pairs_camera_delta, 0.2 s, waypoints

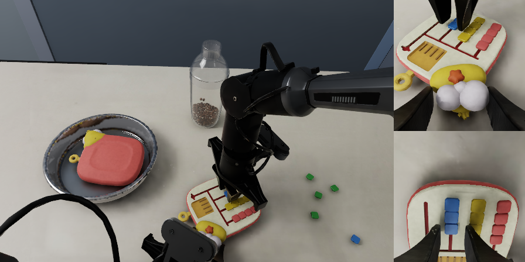R 66 122 536, -6 72 69, 46 64 -62, 22. L 15 202 477, 42 -17 89, 86 39 -33, 53. Camera 509, 4 -68 -73

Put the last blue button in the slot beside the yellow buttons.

R: position x=+40 y=-9 z=-1 rotation rx=+1.6 ry=-3.0 rz=-3.4 grip=+4 | L: position x=-2 y=-1 z=+1 rotation rx=+0.1 ry=+0.2 rz=+0.7 grip=-40
